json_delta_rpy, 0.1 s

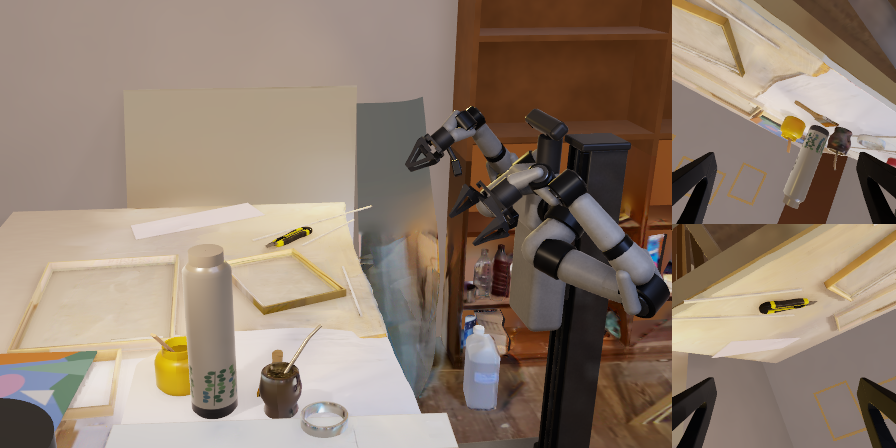R 321 -244 212, 77 1 -64, 30 88 38, 89. L 318 257 214, 77 0 -64, -35 84 -41, 89. Base. Camera 829 1812 810, -13 -93 -34, -99 14 0

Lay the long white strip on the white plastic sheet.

{"right": {"position": {"x": 1.3, "y": -1.2, "z": 0.9}, "rotation": {"roll": 0.9, "pitch": 0.0, "yaw": -0.8}}}
